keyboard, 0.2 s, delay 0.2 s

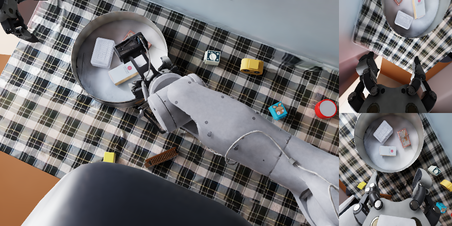R -50 860 254, -29 84 46, 85 0 53, 96. L -321 806 375, 36 93 7, 18 1 -98, 94. Camera 999, 0 98 19, 100 0 0

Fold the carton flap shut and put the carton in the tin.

R> d42 r9 s29 k1 q1 l1 x1 L> x1
